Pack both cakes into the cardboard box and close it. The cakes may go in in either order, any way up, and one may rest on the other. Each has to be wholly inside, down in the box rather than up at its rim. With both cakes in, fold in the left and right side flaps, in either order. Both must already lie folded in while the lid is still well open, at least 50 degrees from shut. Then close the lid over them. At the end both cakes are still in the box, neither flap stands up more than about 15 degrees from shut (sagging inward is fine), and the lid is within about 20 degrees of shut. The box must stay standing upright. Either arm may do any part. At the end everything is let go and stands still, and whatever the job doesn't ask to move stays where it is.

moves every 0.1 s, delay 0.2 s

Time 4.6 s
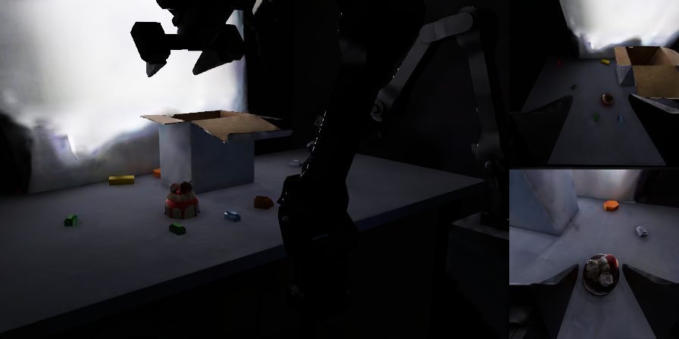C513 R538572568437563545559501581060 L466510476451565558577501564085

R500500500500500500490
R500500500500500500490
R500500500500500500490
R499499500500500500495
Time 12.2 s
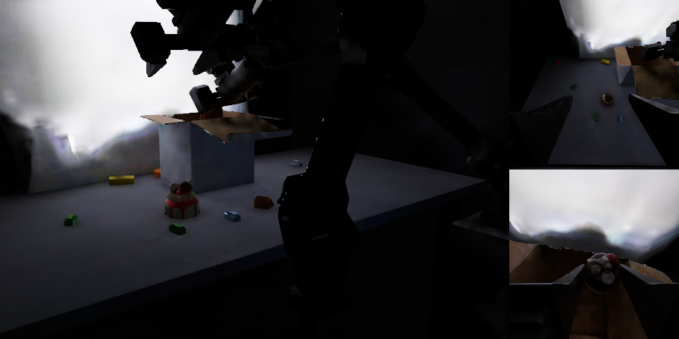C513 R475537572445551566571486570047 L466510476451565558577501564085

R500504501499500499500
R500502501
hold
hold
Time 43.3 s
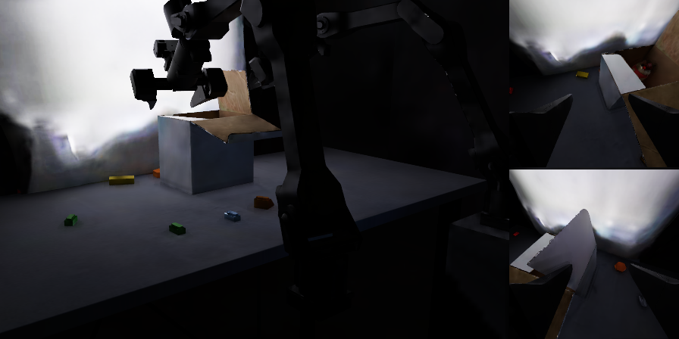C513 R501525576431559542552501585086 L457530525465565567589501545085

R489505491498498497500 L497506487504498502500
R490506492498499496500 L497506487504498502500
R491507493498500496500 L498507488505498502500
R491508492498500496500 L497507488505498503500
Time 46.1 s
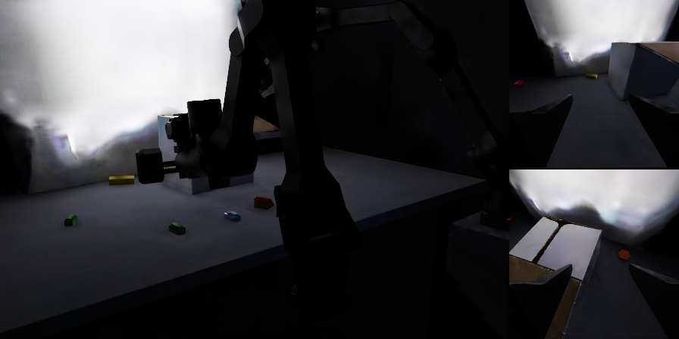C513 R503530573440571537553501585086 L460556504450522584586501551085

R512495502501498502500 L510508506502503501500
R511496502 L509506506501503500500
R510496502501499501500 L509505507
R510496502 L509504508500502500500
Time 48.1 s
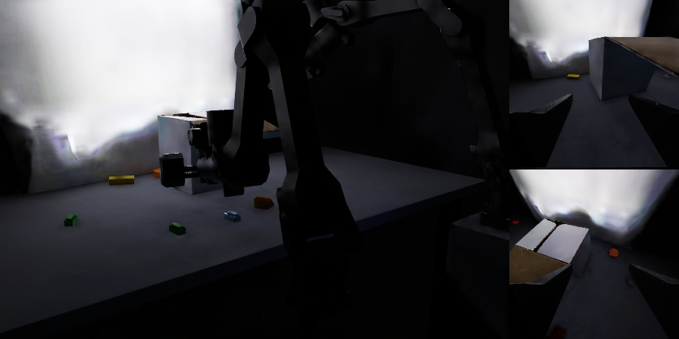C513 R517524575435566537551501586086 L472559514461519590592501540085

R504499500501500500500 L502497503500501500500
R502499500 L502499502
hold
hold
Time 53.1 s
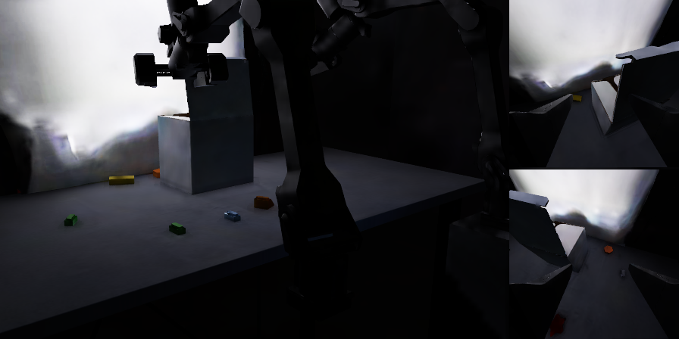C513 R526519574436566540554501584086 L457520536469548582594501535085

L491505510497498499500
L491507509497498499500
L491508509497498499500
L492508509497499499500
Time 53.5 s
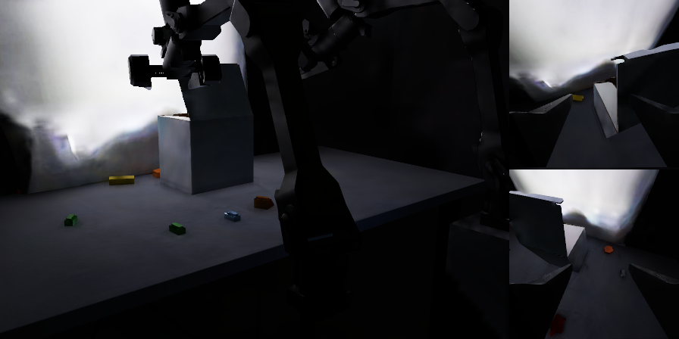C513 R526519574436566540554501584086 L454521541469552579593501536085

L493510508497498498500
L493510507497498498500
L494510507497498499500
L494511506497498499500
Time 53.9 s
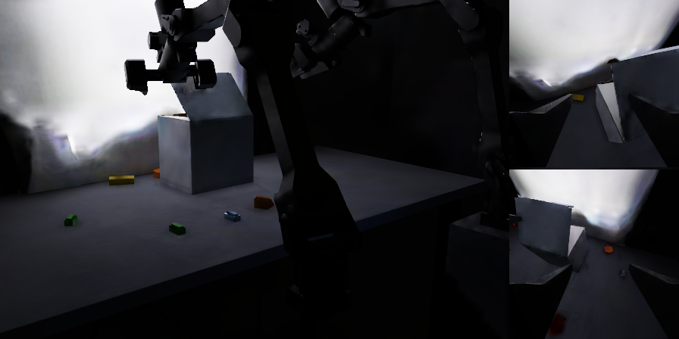C513 R526519574436566540554501584086 L451525544468556576592501538085

L495512505497498499500
L496512505498498499500
L497509503
L497509502498498499500
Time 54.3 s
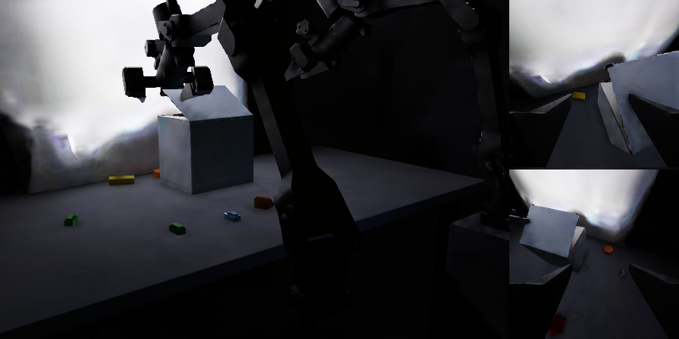C513 R526519574436566540554501584086 L449529546467559573591501540085

L498508502
L498508501498498499500
L498509501
L498507501
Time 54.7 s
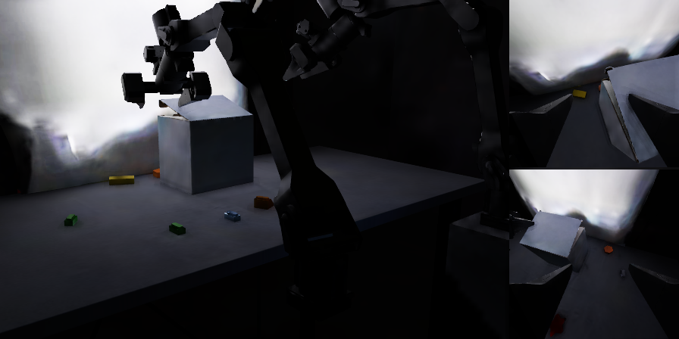C513 R526519574436566540554501584086 L448532547466561571591501542085

L499506501
L500504500
hold
L500499499
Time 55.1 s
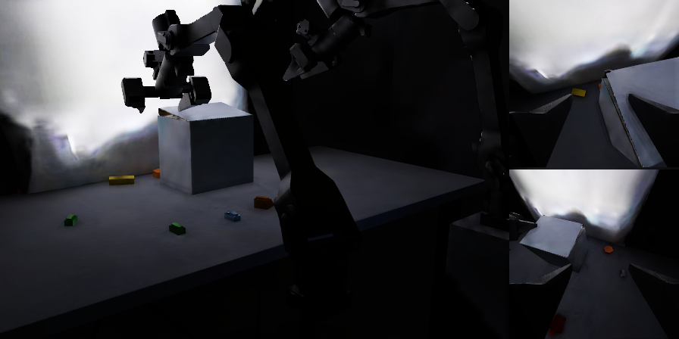C513 R526519574436566540554501584086 L448535548466562571590501543085

L501497499
L501496499
L501495499
L500495498
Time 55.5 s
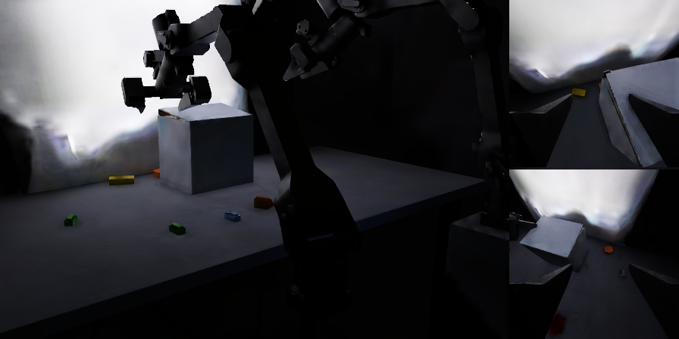C513 R526519574436566540554501584086 L448534547466562571590501543085

L501496498
L500496499
L500496499
L501495499
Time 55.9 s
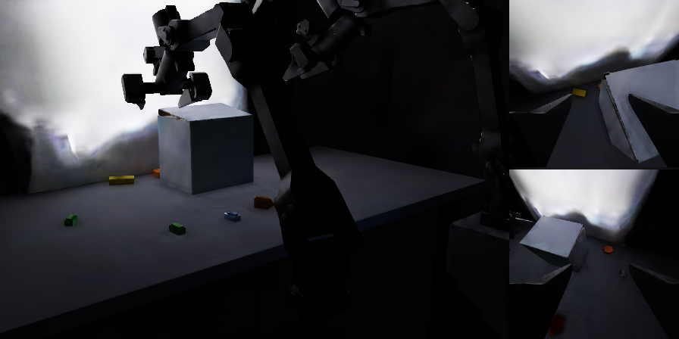C513 R526519574436566540554501584086 L448532547466562571590501543085

L501496498
L501496498
L500495498
L501497500
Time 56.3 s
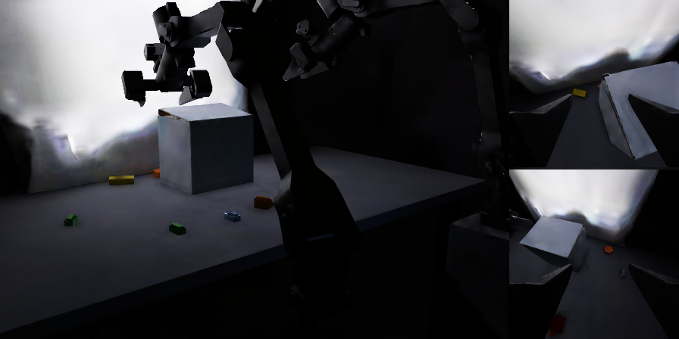C513 R526519574436566540554501584086 L448531547466562571590501543085

hold
hold
hold
hold
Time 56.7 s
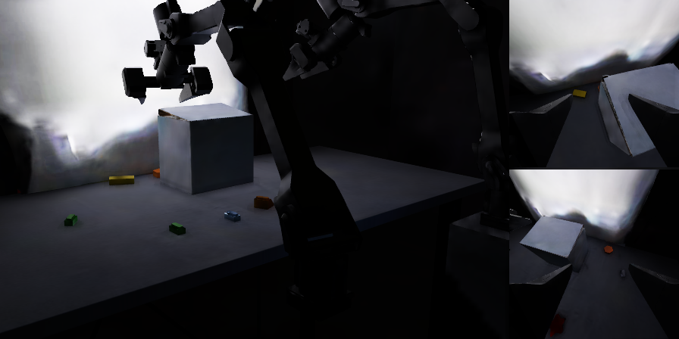C513 R526519574436566540554501584086 L448529547466562571590501543085

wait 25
L498491488
L496475461499502500500
L496462439499503500500
L499467446
L500485474
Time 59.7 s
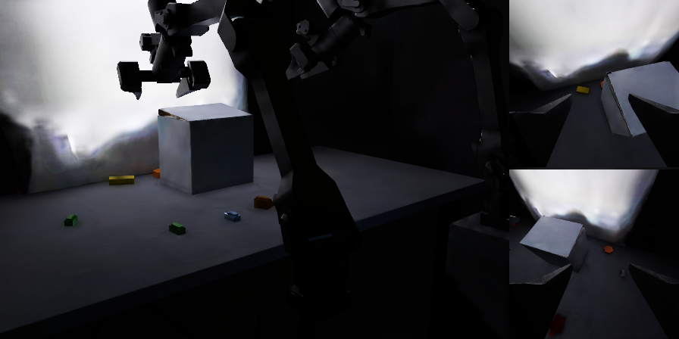C513 R526519574436566540554501584086 L447524537467563570591501542085

L502498495
hold
hold
hold
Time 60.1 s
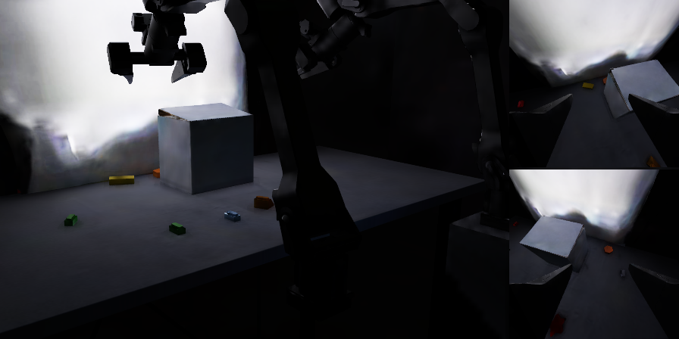C513 R526519574436566540554501584086 L447517527468563571591501541085

hold
hold
hold
hold
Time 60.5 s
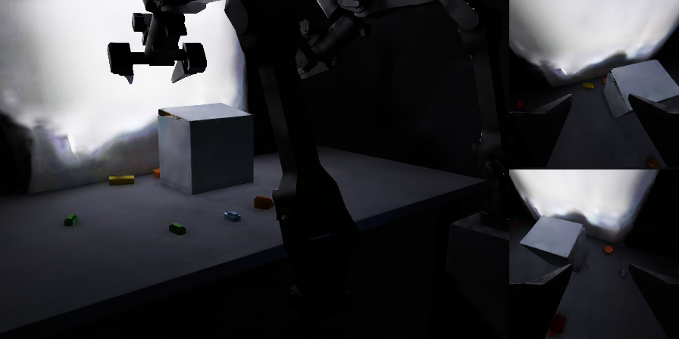C513 R526519574436566540554501584086 L447517527468563571591501541085

hold
hold
hold
hold
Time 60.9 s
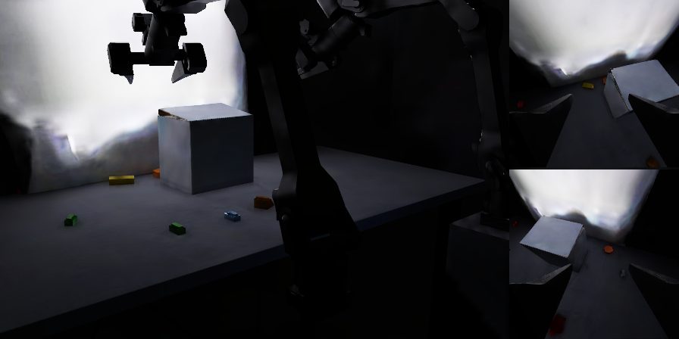C513 R526519574436566540554501584086 L447517527468563571591501541085

hold
hold
hold
hold
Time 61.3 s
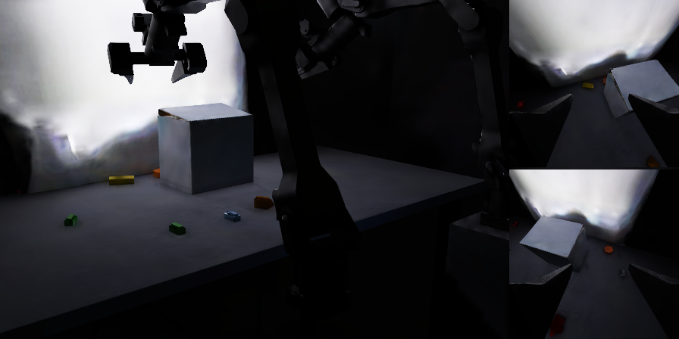C513 R526519574436566540554501584086 L447517527468563571591501541085

done
